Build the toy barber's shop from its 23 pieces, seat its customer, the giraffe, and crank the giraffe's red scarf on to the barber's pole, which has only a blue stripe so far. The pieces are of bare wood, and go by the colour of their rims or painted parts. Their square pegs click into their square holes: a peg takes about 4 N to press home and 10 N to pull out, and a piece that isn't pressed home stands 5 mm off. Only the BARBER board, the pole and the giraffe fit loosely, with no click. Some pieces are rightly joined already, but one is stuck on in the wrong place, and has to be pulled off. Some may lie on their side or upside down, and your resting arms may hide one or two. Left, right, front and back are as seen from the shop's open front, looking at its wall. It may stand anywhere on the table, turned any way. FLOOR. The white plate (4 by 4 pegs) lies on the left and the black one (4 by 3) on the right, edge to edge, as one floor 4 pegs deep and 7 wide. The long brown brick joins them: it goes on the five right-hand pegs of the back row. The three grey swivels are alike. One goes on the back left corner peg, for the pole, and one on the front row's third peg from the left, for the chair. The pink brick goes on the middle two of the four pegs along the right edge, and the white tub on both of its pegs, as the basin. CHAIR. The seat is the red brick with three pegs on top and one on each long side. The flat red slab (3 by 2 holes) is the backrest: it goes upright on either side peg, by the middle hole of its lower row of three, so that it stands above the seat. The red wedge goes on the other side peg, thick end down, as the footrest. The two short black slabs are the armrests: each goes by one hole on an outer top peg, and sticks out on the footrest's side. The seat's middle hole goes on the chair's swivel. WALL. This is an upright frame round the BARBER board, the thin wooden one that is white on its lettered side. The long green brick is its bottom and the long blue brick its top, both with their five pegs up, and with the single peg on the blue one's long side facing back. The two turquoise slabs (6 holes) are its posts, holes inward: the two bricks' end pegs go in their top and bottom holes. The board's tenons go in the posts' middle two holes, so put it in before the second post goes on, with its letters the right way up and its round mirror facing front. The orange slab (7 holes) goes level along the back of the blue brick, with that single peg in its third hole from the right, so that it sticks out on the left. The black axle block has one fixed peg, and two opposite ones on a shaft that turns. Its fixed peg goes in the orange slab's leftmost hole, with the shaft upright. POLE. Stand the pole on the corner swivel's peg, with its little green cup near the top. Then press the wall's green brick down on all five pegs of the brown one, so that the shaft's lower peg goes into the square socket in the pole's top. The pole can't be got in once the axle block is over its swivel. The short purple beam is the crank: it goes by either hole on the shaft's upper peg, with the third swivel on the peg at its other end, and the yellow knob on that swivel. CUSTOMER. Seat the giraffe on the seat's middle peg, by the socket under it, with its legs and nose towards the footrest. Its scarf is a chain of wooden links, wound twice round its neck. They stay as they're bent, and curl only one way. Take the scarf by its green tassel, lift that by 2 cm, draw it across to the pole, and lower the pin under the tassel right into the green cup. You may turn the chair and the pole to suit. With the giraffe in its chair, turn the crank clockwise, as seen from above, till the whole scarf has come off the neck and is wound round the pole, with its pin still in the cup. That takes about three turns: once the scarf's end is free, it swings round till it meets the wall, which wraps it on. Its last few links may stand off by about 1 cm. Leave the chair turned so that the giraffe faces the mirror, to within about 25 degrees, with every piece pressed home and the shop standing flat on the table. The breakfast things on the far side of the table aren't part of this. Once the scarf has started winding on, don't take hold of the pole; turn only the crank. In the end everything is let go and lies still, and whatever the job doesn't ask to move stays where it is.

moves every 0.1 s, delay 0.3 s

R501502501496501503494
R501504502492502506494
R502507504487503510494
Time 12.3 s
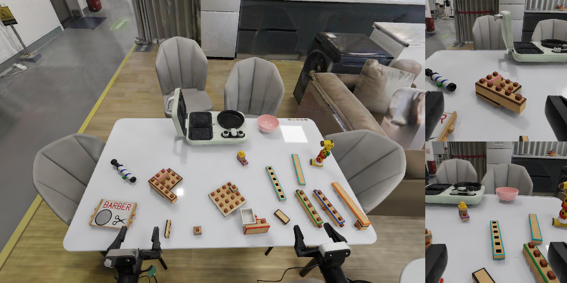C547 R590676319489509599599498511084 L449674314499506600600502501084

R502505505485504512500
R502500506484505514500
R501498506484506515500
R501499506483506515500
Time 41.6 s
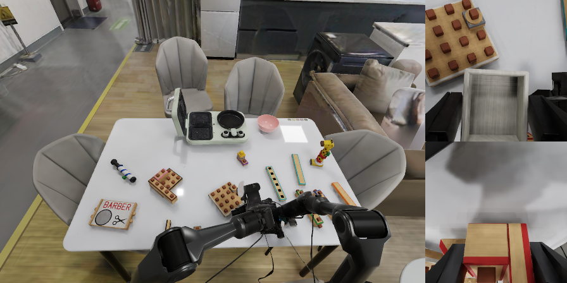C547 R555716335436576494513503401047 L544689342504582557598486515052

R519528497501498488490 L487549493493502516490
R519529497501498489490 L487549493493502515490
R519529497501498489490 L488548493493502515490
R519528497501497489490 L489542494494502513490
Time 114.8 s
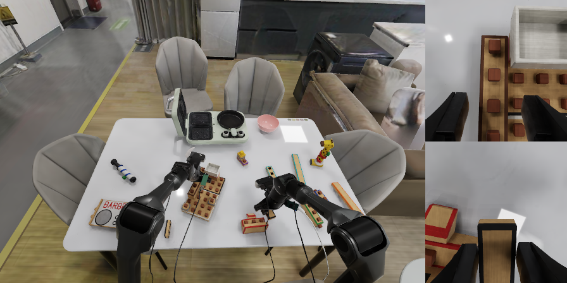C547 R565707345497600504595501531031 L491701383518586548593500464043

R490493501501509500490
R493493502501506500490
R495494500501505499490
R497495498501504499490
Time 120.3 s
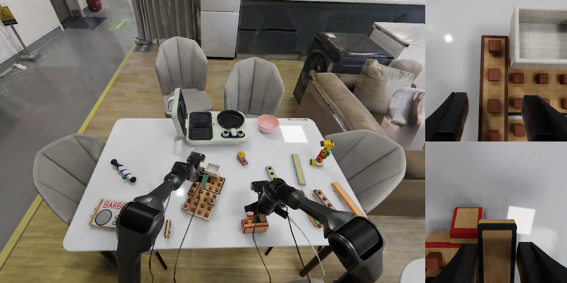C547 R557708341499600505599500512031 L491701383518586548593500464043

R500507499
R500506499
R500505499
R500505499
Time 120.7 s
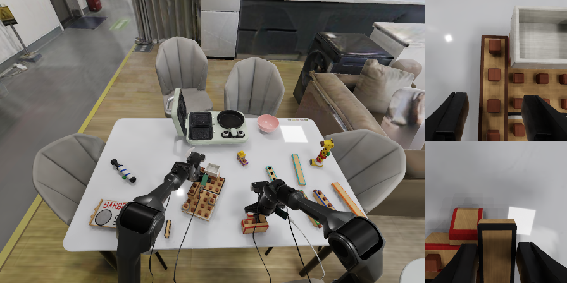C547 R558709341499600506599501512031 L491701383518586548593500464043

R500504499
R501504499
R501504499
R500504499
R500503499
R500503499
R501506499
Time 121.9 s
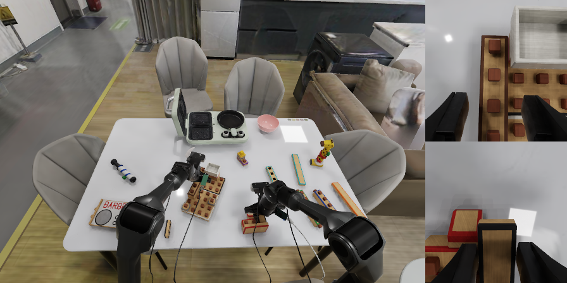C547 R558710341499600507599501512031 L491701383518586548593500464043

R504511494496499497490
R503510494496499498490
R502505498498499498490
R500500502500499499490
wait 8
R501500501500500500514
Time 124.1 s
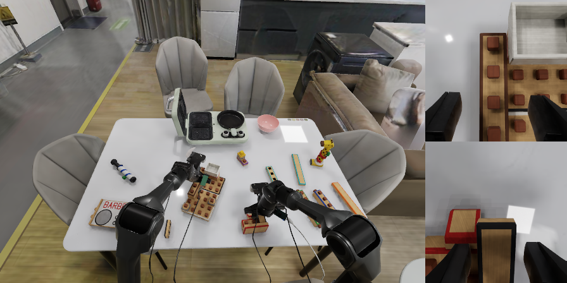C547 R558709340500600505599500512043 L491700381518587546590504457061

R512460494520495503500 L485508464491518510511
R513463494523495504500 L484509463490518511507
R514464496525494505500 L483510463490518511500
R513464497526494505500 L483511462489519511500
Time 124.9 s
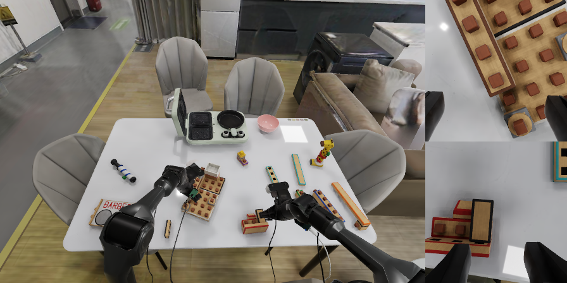C547 R565688335490592538598502520043 L482701363512595528565513425084

R512462501527495505500 L480513458487519513500
R510462501527495506500 L481514458487519514500
R507465503524496505500 L481514457487519514500
R505467505521497505500 L481515456486519514500
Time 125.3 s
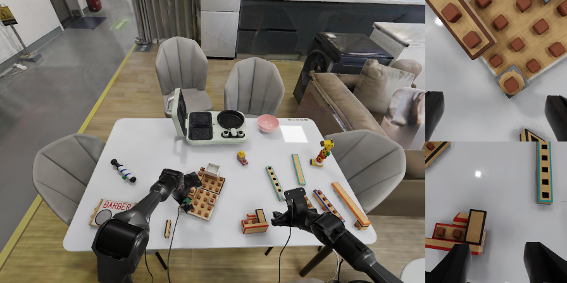C547 R571679331482579559596501527043 L477701353505598520546515413084

R502475507515498504500 L481515457486519514500
R499481509511499503500 L482514460486517514500
R497484510508500503500 L484513465487513512500
R498485511507501503500 L485515469488510510500
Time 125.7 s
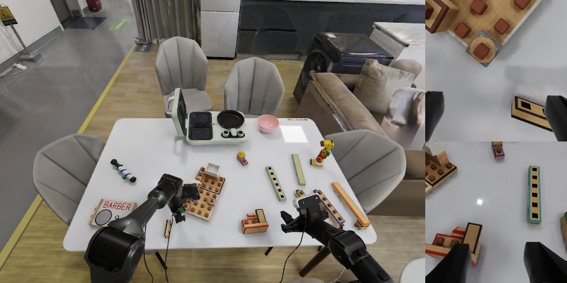C547 R574672329476566571595499532043 L472701343497599513525513404084

R498485512507501503500 L485517471488508509500
R497485512507501503500 L486517473489507509500
R497487510506501503500 L487516476489506508500
R498489507505501502500 L490515479490504507500
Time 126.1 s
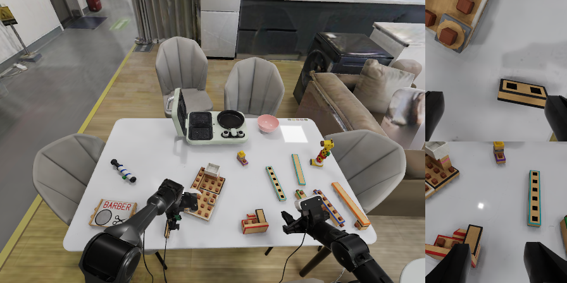C547 R575671329475564573594499533043 L469702336490599510509510401084

R498493505503500501500 L490516481490503507500
R499496503 L490517481490503506500
R499498501 L489519481491503506500
L490519481491503506500
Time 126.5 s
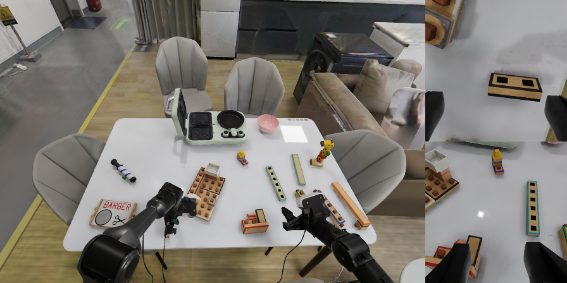C547 R574668331475559577595500531043 L468703334487599508503509400084

L491516483491502506500
L492514485491501505500
L493513485492501505500
L493513485492501505500
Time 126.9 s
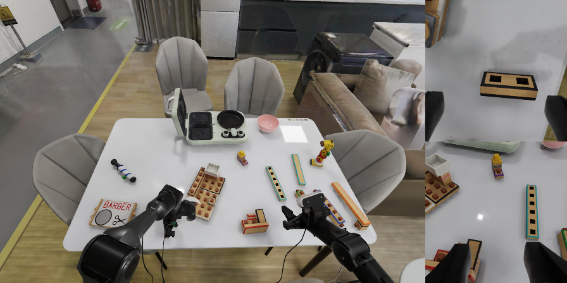C547 R574667332474558577595500532043 L466705332486599507501507400084

L493513485491500505500
L493512485491500505500
L494511487493500504500
L495509489494500503500
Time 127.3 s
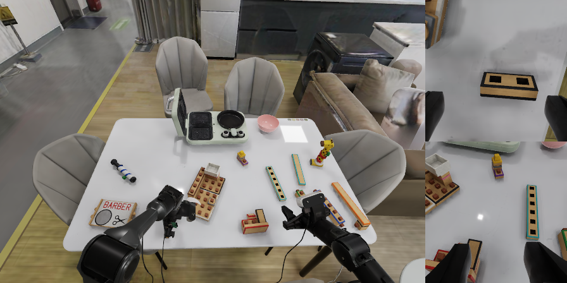C547 R574667332474558577595500532043 L466705332486599507500507400084

L496505493496500502500
L498502497
hold
hold
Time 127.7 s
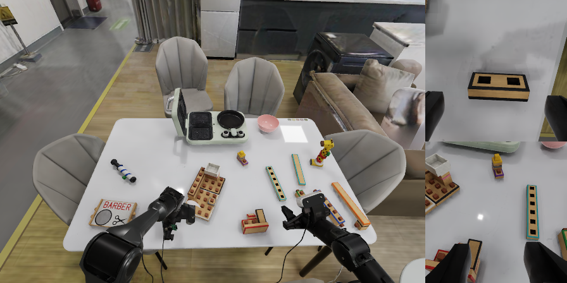C547 R574667332474558577595500532043 L465708329483599503500502400084

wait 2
L498508500
L496515500
L497514501
L497513502
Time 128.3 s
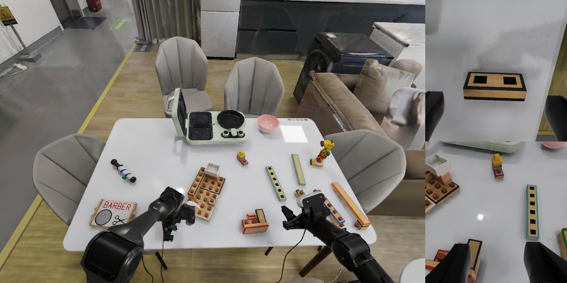C547 R574667332474558577595500532043 L465708329482598501500501400084

L497513503
L497513503
L497512503
L497510503
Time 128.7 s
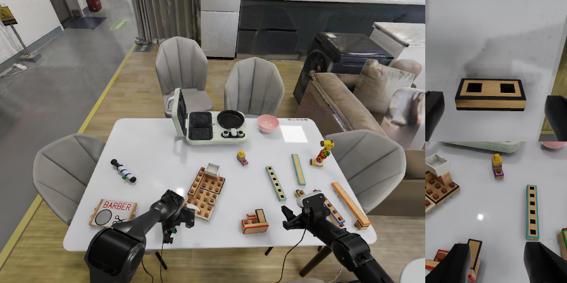C547 R574667332474558577595500532043 L464713328482598500499500400084

L498506503
L499506502
L499507502
L498509502
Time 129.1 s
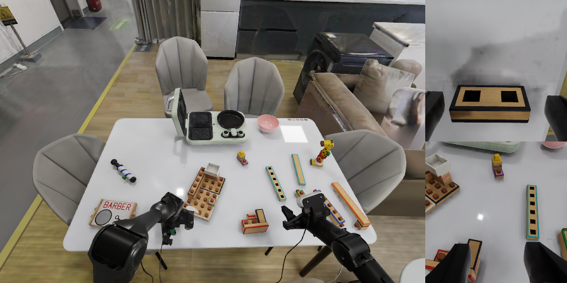C547 R574667332474558577595500532043 L463716328482598500498500400084

L498506502
L499503503
L499501502501498500466
L500501502501498500466
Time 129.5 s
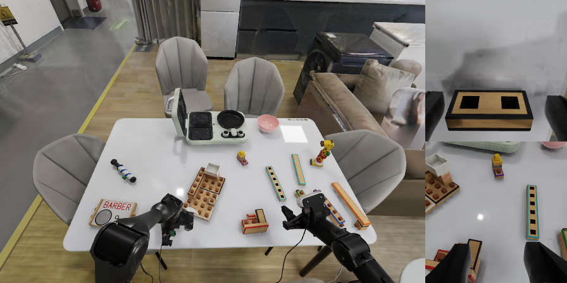C547 R574667332474558577595500532043 L463718328482598500498500400084

L500500502501498500480
L500500503501498499488
L500500502501499500488
L500500502501499500488
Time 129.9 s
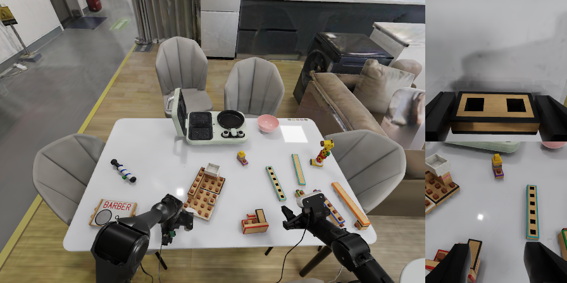C547 R574667332474558577595500532043 L463719328482598500498499400063

L500500502
L500500502
hold
hold
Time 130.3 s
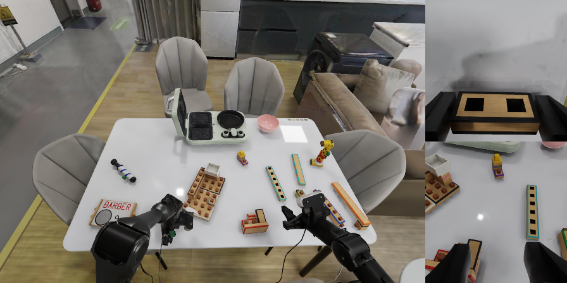C547 R574667332474558577595500532043 L463719328482598500499500400063

hold
R491501503501499505508 L500492500
R482502506501498509508 L500483499
R471504508501497515512 L503476500500498499490
R465508509500497520509 L506470499500496498490
R463509508500499523500 L512474500500491496490
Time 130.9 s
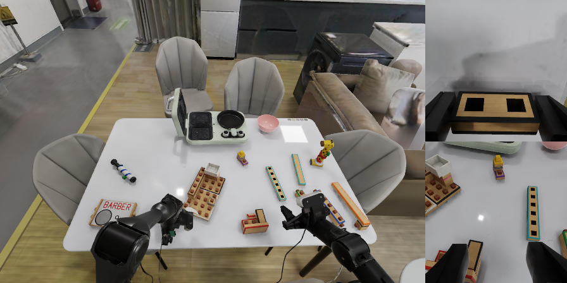C547 R573667332473557577594501533049 L463719328482598500500500400063

R463509507500500524500 L519480499501486493490
R466508505499501524500 L525486500501481491490
R469508504499503524500 L529490501501478489490
R473509503498504525500 L533491502500477489490
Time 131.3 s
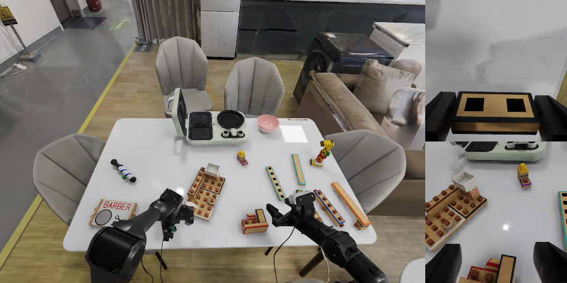C547 R561668334458550576591520536059 L464712330483599501506502400063

R477508503498506525500 L534493502500477489490
R483509502498508524500 L535494501499477488490
R487510501498509523500 L535493501498477488490
R494512500499511522500 L536492502498478488490
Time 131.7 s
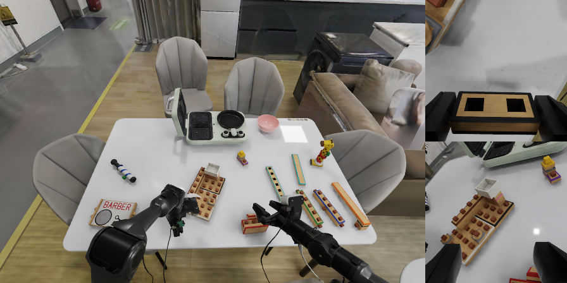C547 R550672335448541575583544533059 L472709332493600501530503405063

R499512499500513521500 L537491503497478487490
R504511501502513517500 L538491502497478487490
R508508503503513514500 L538490502496477487490
R507505506503509509500 L539488502496477487490
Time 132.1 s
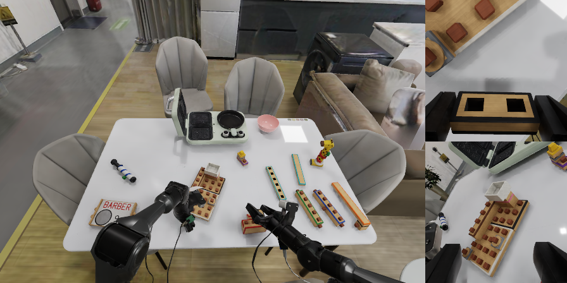C547 R544678335448531580571567521059 L482708335504600500556498417063

R504503508503506506500 L540487503495477486490
R501501504503502503500 L540485502495478486490
R500498501503500501500 L540484502494478486490
R500496499504499500500 L540483502494478486490
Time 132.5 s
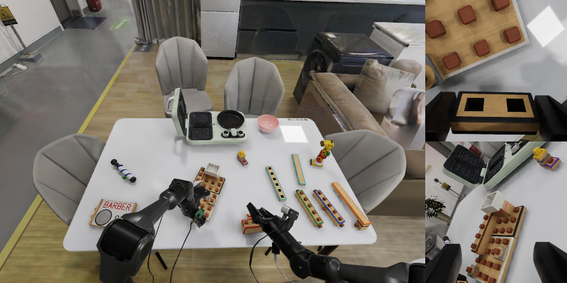C547 R546681337455525586565575512059 L490707337514599499573490432063

R500496498503498499500 L541481502493478486490
R500496498503498499500 L541480501493478485490
R499496497503498499500 L542479501492479485490
R500497498503498499500 L542478501492479485490
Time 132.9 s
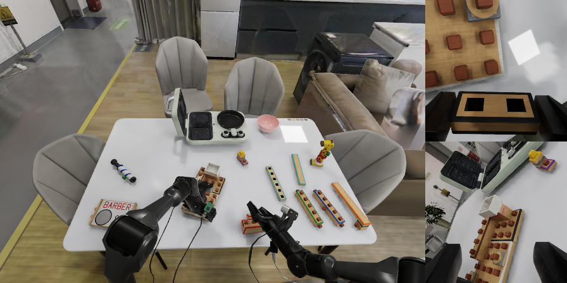C547 R546681338457524587563577510059 L500705339525597499585478453063

R501497499 L542476501491479485490
R500497499 L541474501490479484490
R501497500 L541473501490480484490
R502498501 L541471501489480484490
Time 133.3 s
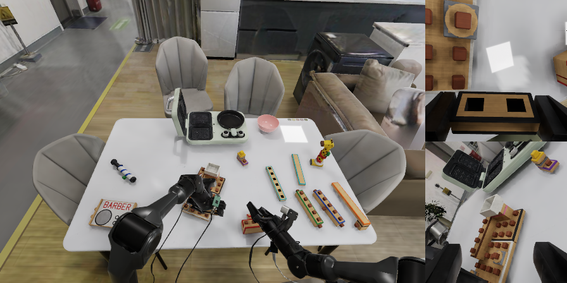C547 R545681338456523587564576513059 L509703341535594498591465477063

L542470500489480484490
L542468499488481483490
L541467499488481483490
L541465499487482483490
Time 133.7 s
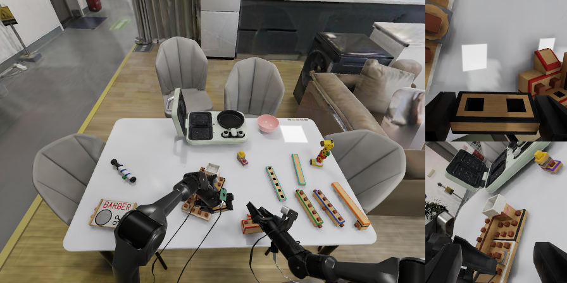C547 R545681337455522587564575514059 L519700343545589498589455503063

L539465499488483484490
L531468499491488486490
L528468498493490487490
L526468498494491487490
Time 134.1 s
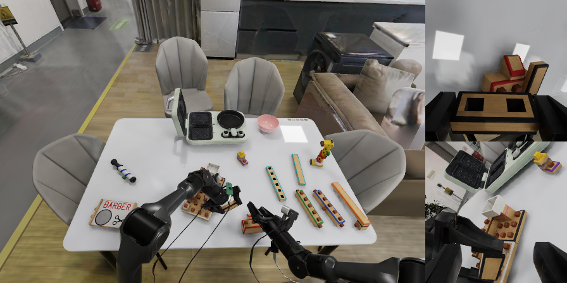C547 R546681338455522587564576514059 L528696345555583497580448528063

L526468497494491487490
L524468497494492488490
L521470497497494489490
L519470497497495489490
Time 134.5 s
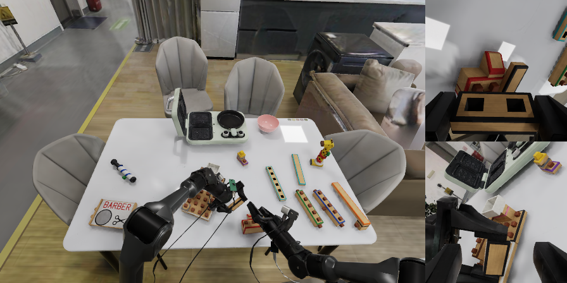C547 R546681338455522587564576514059 L533694345561579497573446542063

L520470497497495489490
L520469497497495489490
L521469496496495489490
L519470496498496490490
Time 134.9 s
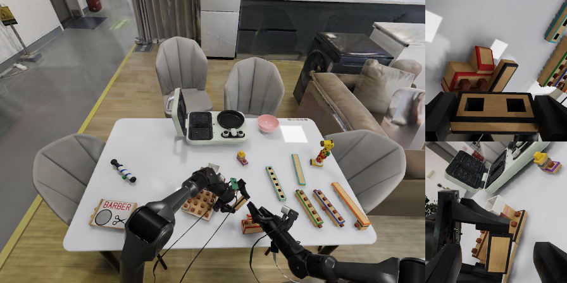C547 R546681338455522587564576514059 L536692346564577497568446550063

L516471496499497490490
L514472496500499491490
L513472496501499491490
L513473496501499491490
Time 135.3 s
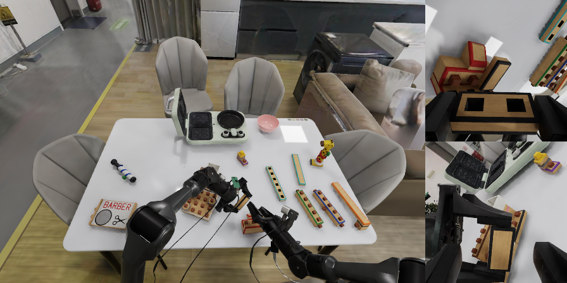C547 R546681338455522587564576514059 L538691346566575497564446555063

L512473496501499492490
L510475496501500493490
L507480497501500495490
L504487499501500496490
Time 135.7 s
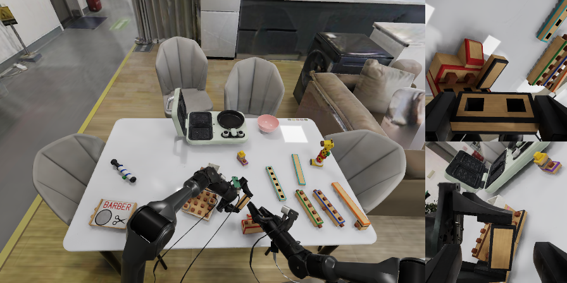C547 R546681338455522587564576514059 L539690346567574497562445556063

L502494499
hold
hold
hold
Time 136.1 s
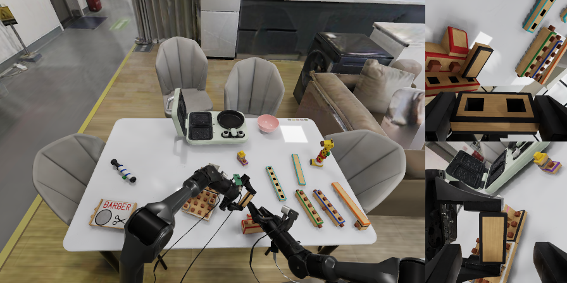C547 R546681338455522587564576514059 L541685346571570499559441556063

hold
hold
hold
R496499507500500501500
R493498513
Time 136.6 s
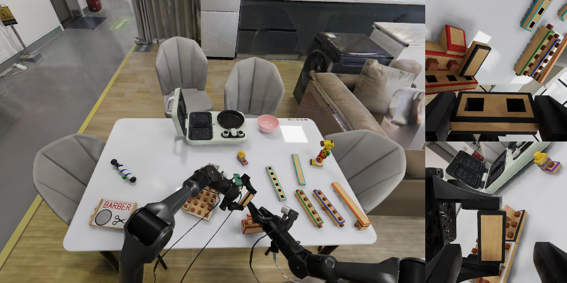C547 R546681338455522587564576514059 L542684346572570499558441556063

R492498512
R490500513
R491502513
R491502513499500501500
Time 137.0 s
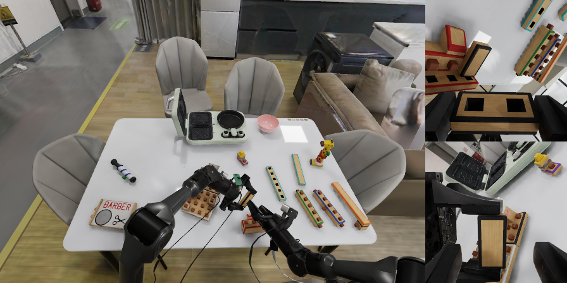C547 R545680340455521587563576514059 L542685346572570499558441556063

R492501511
R493501511
R494500511
R494500510
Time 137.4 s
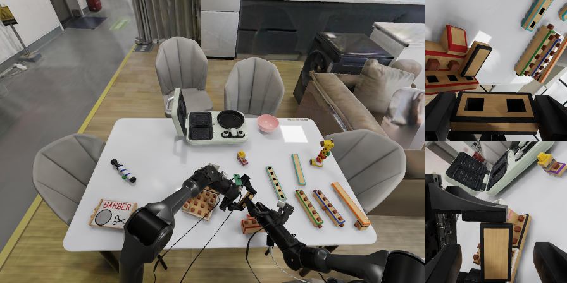C547 R543681343455521587563576514059 L542685346572570498559441556063

R494500510
R495499507
R496498505
R498498504500500501460
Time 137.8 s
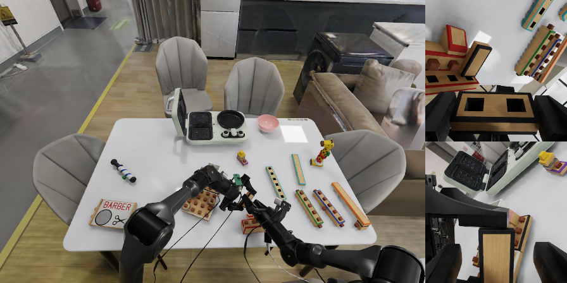C547 R541681346455522587563576514059 L542685346572570498559441556063

R498498503500500501460
R498498503500500501474
R498498503500500501488
R498498502500500501488
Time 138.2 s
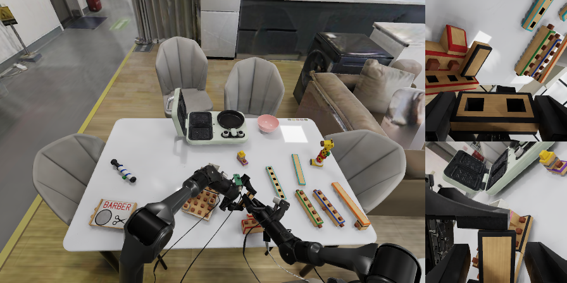C547 R541682346455522587563576514037 L542685346572570498559441556063

R498499502500500501488
R499499501
hold
hold
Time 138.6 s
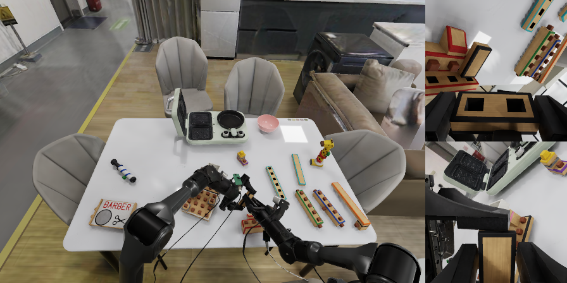C547 R541682347455522586563576514030 L541685346572570499558441556063

hold
L501500499500500500514
L500501500500500500514
L500501500500500500509
L499501502
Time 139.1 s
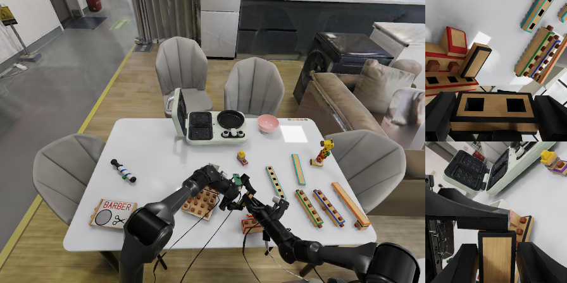C547 R540681347455522587563577514030 L541685346572570499558441556064

R501502499 L493496503
R501502499 L487491503
R501502499 L481485503
R501502499 L476481503
R501502499 L475483503
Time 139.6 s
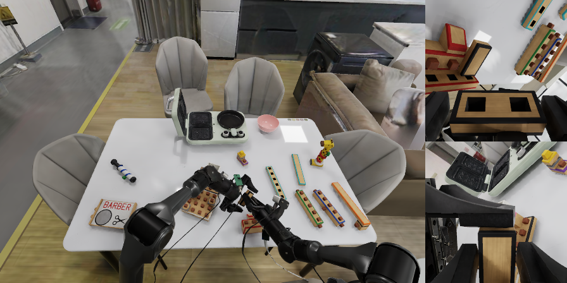C547 R540681347455521587561578513030 L542684345572569498559441555075

L476486502
R495504500497498497490 L474492503504500504500
R488506500493495496490 L472495503508500506500
R480508500489491493490 L465497503514500508500
